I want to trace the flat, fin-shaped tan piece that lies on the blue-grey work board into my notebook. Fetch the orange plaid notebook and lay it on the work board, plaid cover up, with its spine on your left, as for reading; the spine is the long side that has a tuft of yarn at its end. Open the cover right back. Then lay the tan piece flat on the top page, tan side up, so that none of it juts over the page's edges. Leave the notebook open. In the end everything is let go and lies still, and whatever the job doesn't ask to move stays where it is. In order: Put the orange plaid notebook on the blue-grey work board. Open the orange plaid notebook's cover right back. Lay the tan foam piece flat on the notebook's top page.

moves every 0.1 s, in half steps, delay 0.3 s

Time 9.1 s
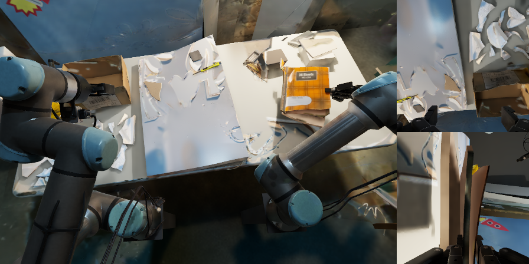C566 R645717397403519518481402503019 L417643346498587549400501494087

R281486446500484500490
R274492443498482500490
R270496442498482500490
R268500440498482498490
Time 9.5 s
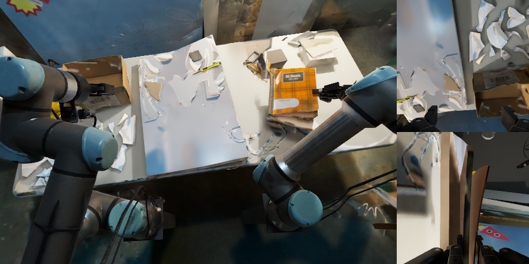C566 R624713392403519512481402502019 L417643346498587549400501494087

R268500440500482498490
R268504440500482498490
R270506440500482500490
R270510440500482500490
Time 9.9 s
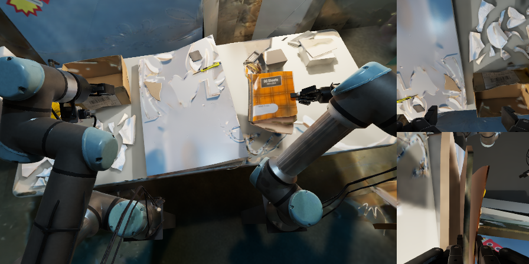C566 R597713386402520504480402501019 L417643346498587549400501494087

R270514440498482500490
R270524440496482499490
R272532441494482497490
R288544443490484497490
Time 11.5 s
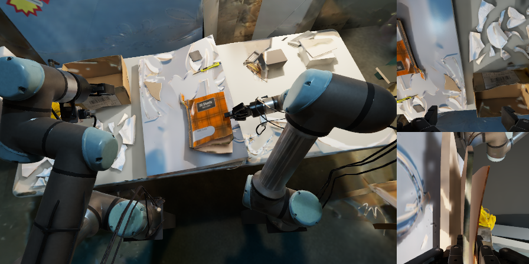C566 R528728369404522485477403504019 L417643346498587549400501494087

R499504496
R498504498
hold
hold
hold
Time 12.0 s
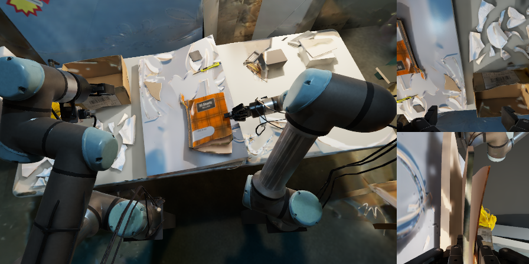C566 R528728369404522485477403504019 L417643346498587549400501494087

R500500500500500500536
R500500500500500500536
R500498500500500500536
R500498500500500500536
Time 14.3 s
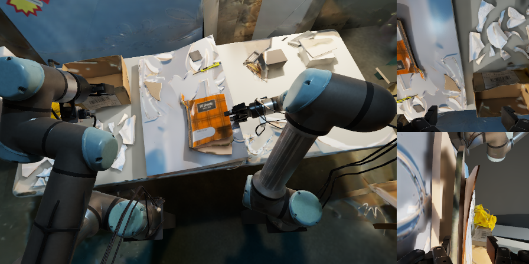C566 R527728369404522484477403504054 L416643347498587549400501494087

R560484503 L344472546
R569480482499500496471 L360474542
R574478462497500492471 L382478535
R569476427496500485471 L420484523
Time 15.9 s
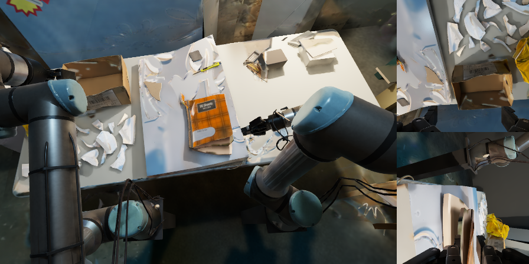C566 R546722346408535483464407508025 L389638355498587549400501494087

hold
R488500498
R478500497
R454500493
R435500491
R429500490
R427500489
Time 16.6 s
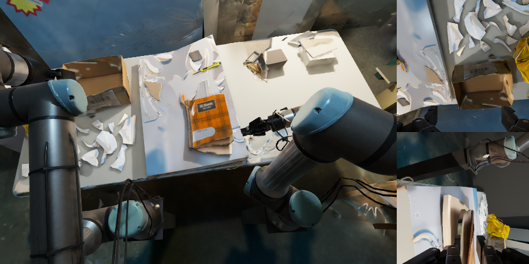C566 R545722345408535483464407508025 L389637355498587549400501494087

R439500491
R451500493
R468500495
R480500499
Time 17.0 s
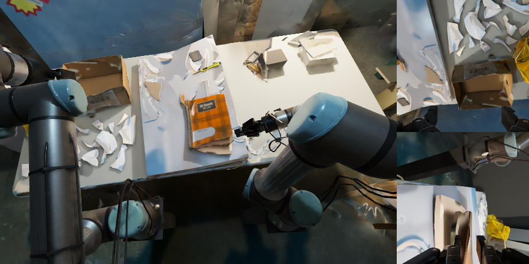C566 R536722344408535483464407508025 L389637355498587549400501494087

R490500501
R494498501
hold
hold
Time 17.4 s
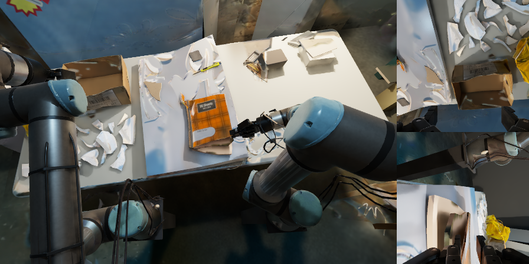C566 R533722344408535483464407508025 L389638355498587549400501494087

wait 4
R498498500500498498500
R496496501501498496500
R484482502502498488495
R476470501505498482495
R458444500507496469495
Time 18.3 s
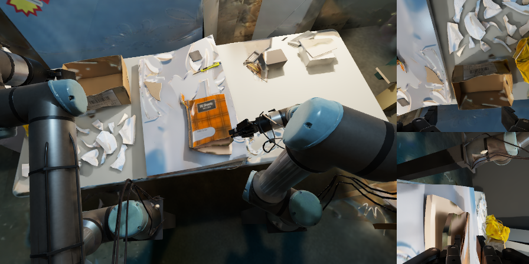C566 R532722344408535483464407508025 L389638355498587549400501494087

R441424500508496459490
R419404498508496447500
R402390496509496439500
R380386493510496431500
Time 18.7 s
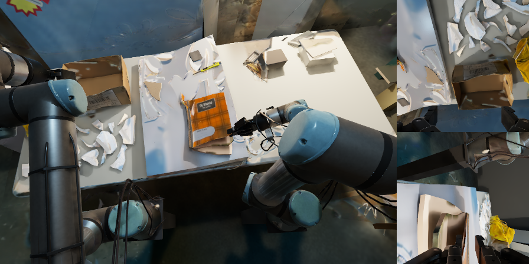C566 R528717344412543482455411506020 L389638355498587549400501494087

R362388490513494425500
R342402485513494423506
R331418484515494421506
R319444482515496421508
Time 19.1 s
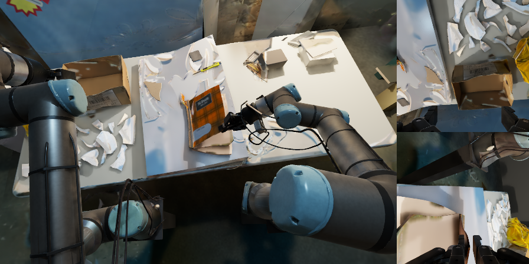C566 R516705343427566481433426502015 L389638355498587549400501494087

R313468479515496421508
R311500477515496421509
R312526475515496421507
R320556472516494419512
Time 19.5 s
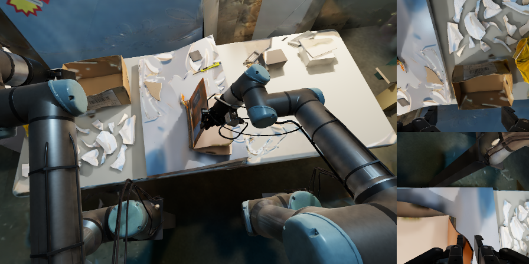C566 R496697341453587483412452497021 L389638355498587549400501494087

R328582471516494419511
R347606470516494419514
R363626470514494419512
R387636473513494423514
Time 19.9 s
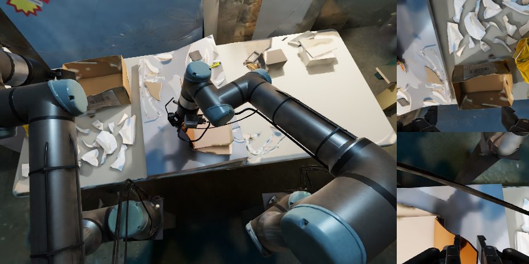C566 R474700338485598487402484493028 L389638355498587549400501494087

R409642475513492427512
R432638480511494435512
R452630483511494441510
R469614487509494451506
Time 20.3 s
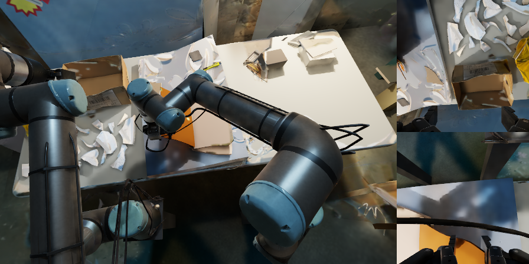C566 R459715334518598492402517490040 L389638355498587549400501494087

R481598491506496458500
R491574495505496468500
R495556495503498476500
R498536498502498484500
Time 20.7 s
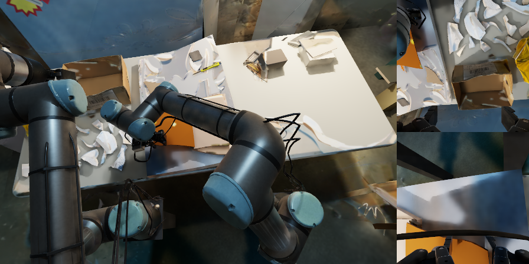C566 R453730332540591496409540489050 L389638355498587549400501494087

R498522500501500490500
R500512502
R500508502
R500504502
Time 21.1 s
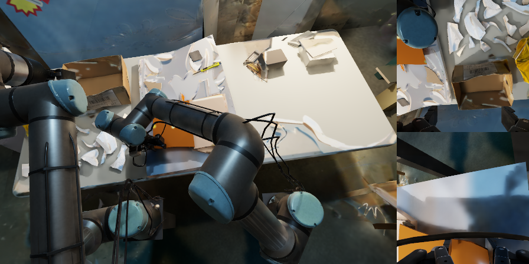C566 R452736331549587497413548489050 L389638355498587549400501494087

R500504502
hold
hold
hold
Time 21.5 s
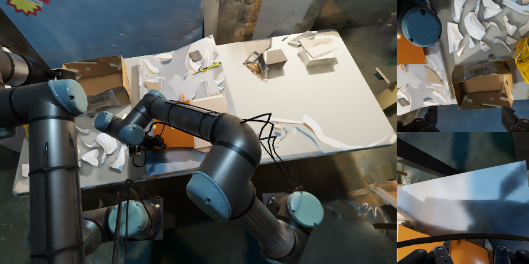C566 R452736331550587497414549489050 L389638355498587549400501494087

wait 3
R496494499500500502520
R492488501500500502520
R485472508499498504520
R476454515499498504520
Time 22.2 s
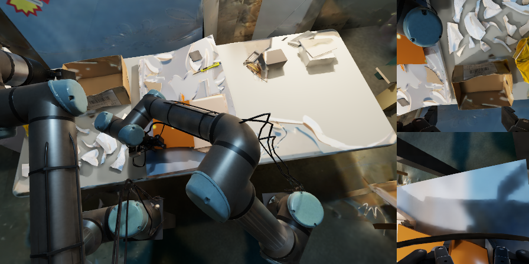C566 R452737332550587498414550489050 L389638355498587549400501494087

R475434545498494512528
R476418571497492518517
R479420616496488526517
R482426651495486532517
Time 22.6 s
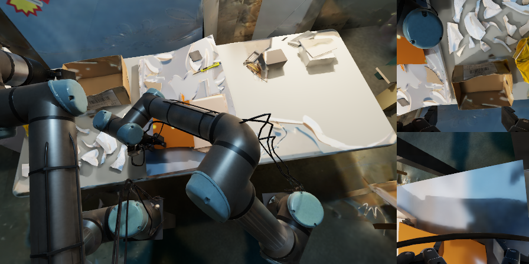C566 R450734333549587498413548488070 L389638355498587549400501494087

R478450683497484534508
R474472704497484536500
R468494718497484536500
R465512725495484534500
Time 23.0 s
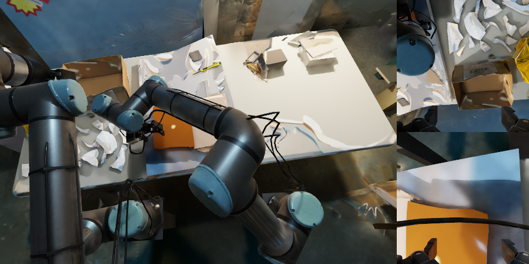C566 R448725347540592498409539483087 L389638355498587549400501494087

R465522729495484534500
R463526731495484534500
R463528731495486534500
R463530731497486534500
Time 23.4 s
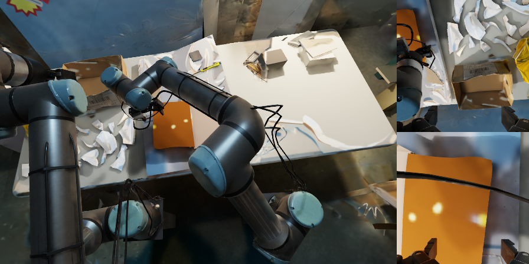C566 R444724373526597499406525477087 L389638355498587549400501494087

R465528717497486532500
R469526702496486528500
R477522660497490522500
R482516625497492518500
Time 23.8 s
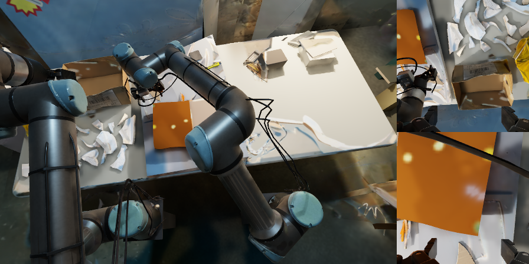C566 R439728401512599498405511471087 L389638355498587549400501494087

R491512579498494512500
R493508548499496508500
R497504524
R498502512
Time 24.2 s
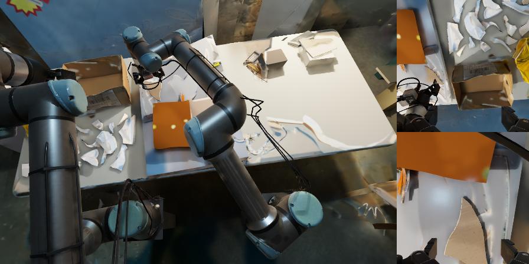C566 R436730420503600498406502466087 L389638355498587549400501494087

R499502504
hold
hold
hold
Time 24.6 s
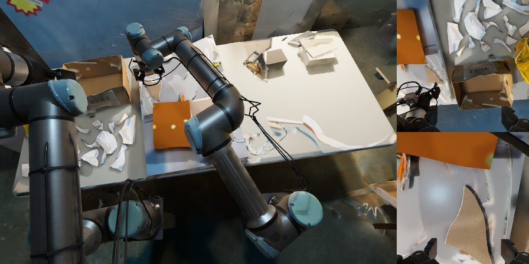C566 R435730423501600497406501465087 L389638355498587549400501494087

hold
R500510500
R500518500
R500540500
R500560500
R500574500
R500582500500502500500
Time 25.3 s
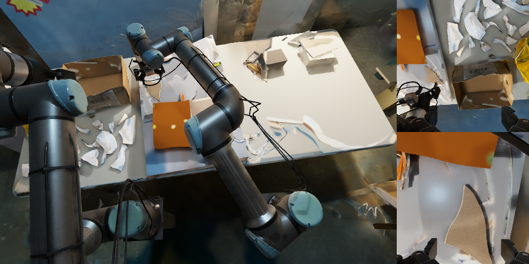C566 R435732423501600497406500465087 L389638355498587549400501494087

R500576498
R500566498
R500550498
R500538498
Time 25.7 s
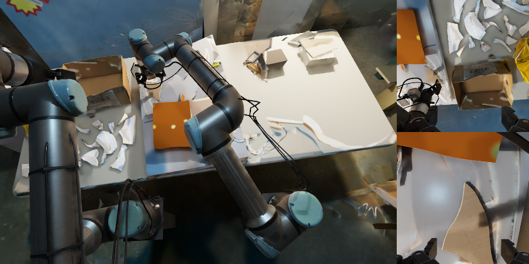C566 R435740423501600497406500466087 L389638355498587549400501494087

R500524498
R500516498
R500510500
R500506500
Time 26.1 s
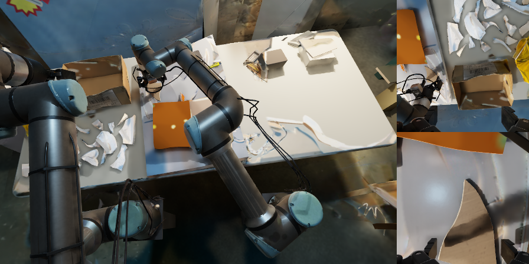C566 R435746423501600497406500466087 L389638355498587549400501494087

hold
hold
hold
hold
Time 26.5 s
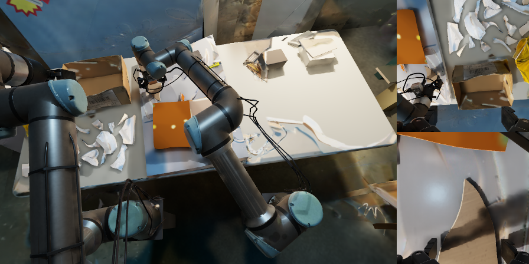C566 R435747423501600497406500466087 L389638355498587549400501494087

hold
R500498500500500500473
R500498500500500500473
R500498500500500500473
hold
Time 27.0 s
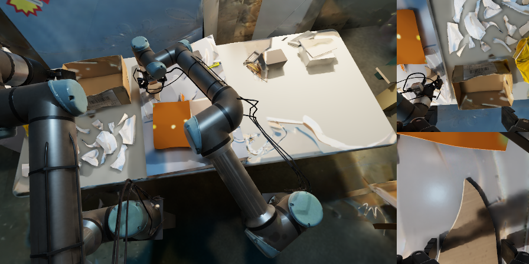C566 R435747423501600497406500466087 L389638355498587549400501494087

R500498500500500500483
R500500498500500498487
R500500498500500498487
R500500500500500500487
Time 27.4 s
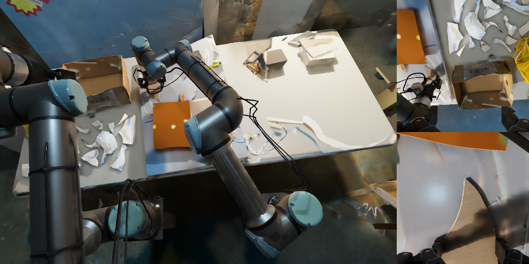C566 R435747423501600497406500466073 L389638355498587549400501494087

hold
hold
hold
hold
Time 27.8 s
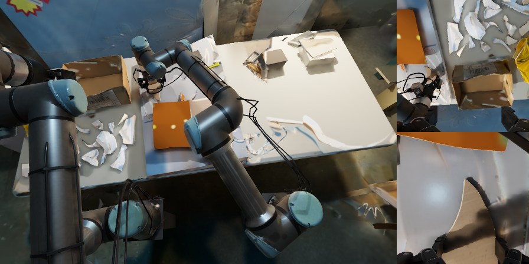C566 R435747423501600497406500466073 L389638355498587549400501494087

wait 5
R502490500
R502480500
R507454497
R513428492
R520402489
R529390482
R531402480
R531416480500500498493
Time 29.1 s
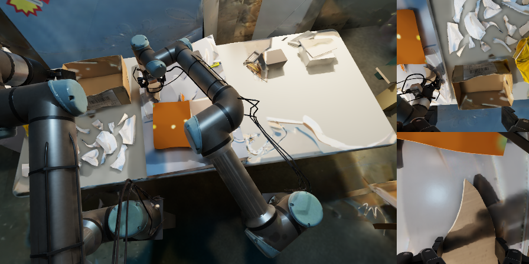C566 R436742422501600497406500466073 L389638355498587549400501494087

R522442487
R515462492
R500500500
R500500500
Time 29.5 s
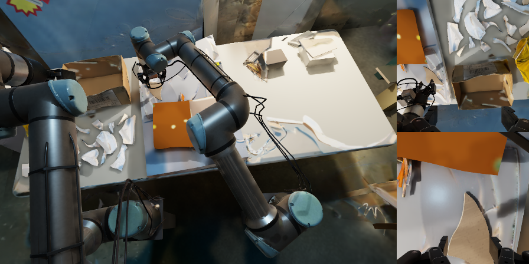C566 R439732420501600497406500466061 L389638355498587549400501494087

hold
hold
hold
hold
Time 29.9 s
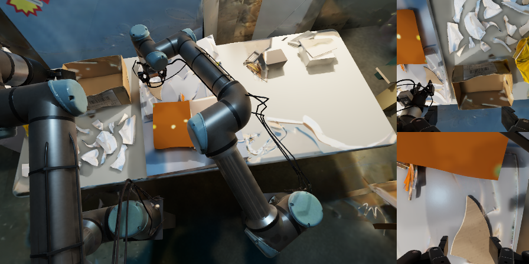C566 R440731419502600497406501466060 L389638355498587549400501494087

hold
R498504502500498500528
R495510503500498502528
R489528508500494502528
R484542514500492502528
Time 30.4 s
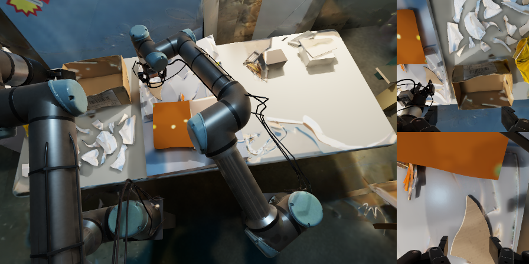C566 R440731420502600497406501466060 L389638355498587549400501494087

R479558517500490502517
R477566519500488502500
R482568516500490500500
R484564512500492500500
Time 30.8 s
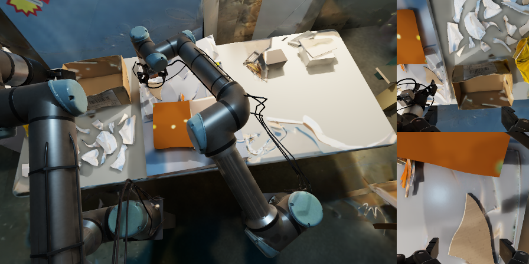C566 R439734421502600497407500464088 L389638355498587549400501494087

R491556507
R495548503
R498536502
R500528500
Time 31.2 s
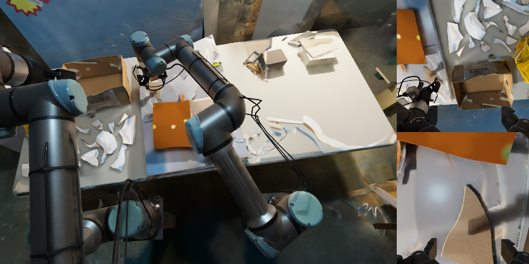C566 R437742422501600497408500460088 L389638355498587549400501494087

R500520498
R500514498
R500508498
R500506498
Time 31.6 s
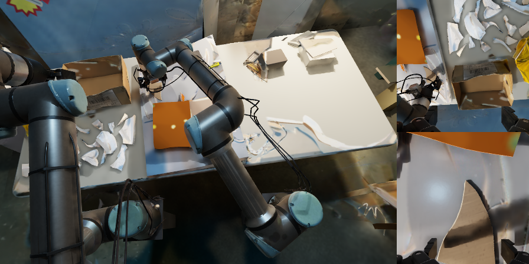C566 R436746423501600497408500460088 L389638355498587549400501494087

R502504498
hold
hold
hold
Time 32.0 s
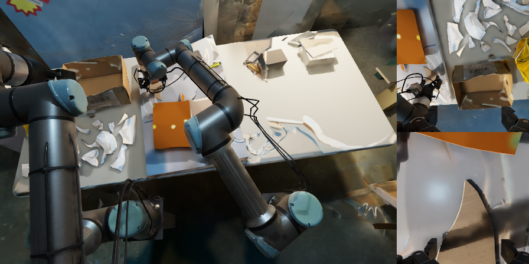C566 R436747423501600497408500460088 L389638355498587549400501494087

hold
hold
R500496502
R500496502
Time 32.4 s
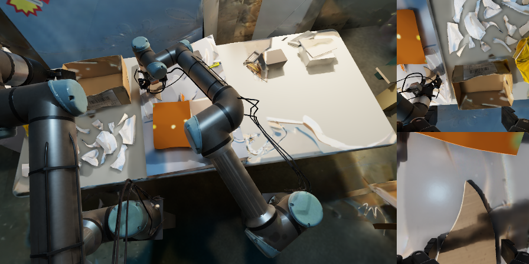C566 R436748422502600497408500460088 L389638355498587549400501494087

R498496502502500500472
R498496502502500500472
R498496502502500500472
hold
R500500498500500500483
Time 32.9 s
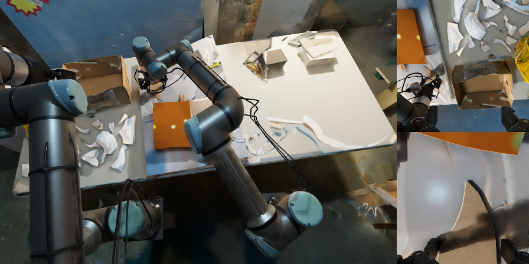C566 R436747423502600497408500460088 L389638355498587549400501494087

R500500498500500500487
R500500498500500500488
R500500498500500500488
hold
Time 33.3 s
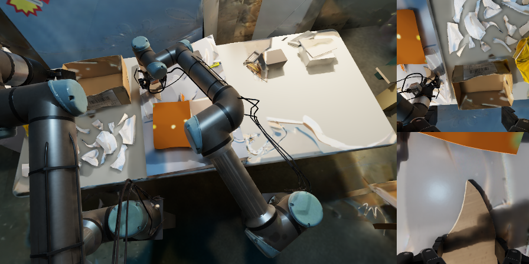C566 R436747423501600498408500460073 L389638355498587549400501494087

hold
hold
hold
hold
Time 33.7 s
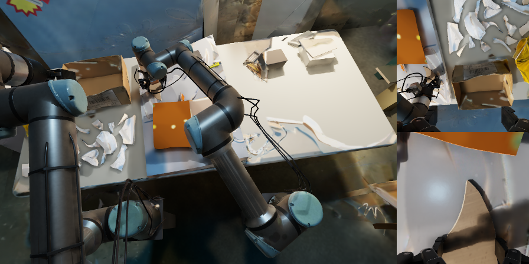C566 R436747423501600498408500460073 L389638355498587549400501494087

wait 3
R500492502
R500482502
R505456497
R511430494
R520410487
R529396482
R533410481
